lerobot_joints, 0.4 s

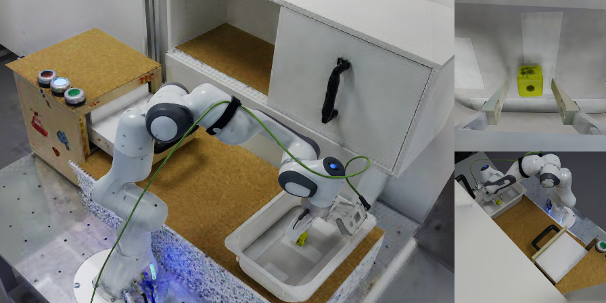R joints 10 14 -62 -121 20 118 -108, 350 -391 29, 0 17 -98, -100 0 0, 65. Camera -630 -853 1284, 59 47 -66, 65 -76 5
{"j1.pos": 9.7, "j2.pos": 13.6, "j3.pos": -62.5, "j4.pos": -121.1, "j5.pos": 20.1, "j6.pos": 118.3, "j7.pos": -107.5, "grip.pos": 82}

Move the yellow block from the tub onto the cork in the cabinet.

{"j1.pos": 22.4, "j2.pos": -4.4, "j3.pos": -68.8, "j4.pos": -131.0, "j5.pos": -10.1, "j6.pos": 131.9, "j7.pos": -83.4, "grip.pos": 82}
